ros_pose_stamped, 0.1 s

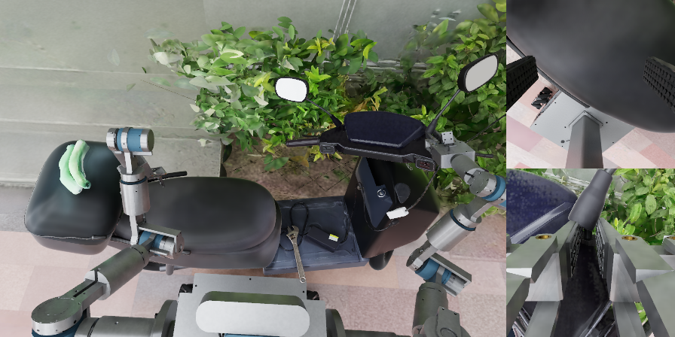R 640 -565 1104, 79 -13 -60, 5 -96 29, 14. L 460 369 915, 1 0 -100, 66 -75 0, 92. Camera 18 3 1984, 47 1 -89, 5 -100 2
right_pose: {position: {x: 0.6402, y: -0.5645, z: 1.1042}, orientation: {x: 0.890, y: 0.088, z: 0.432, w: 0.118}}
right_gripper: {position: 0.0141}
left_pose: {position: {x: 0.4596, y: 0.3689, z: 0.9146}, orientation: {x: 0.936, y: 0.353, z: 0.004, w: 0.001}}
left_gripper: {position: 0.0924}

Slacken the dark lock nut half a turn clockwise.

right_pose: {position: {x: 0.6402, y: -0.5626, z: 1.1028}, orientation: {x: 0.879, y: 0.040, z: 0.438, w: 0.185}}
right_gripper: {position: 0.0111}
left_pose: {position: {x: 0.4594, y: 0.3689, z: 0.9146}, orientation: {x: 0.936, y: 0.353, z: 0.004, w: 0.001}}
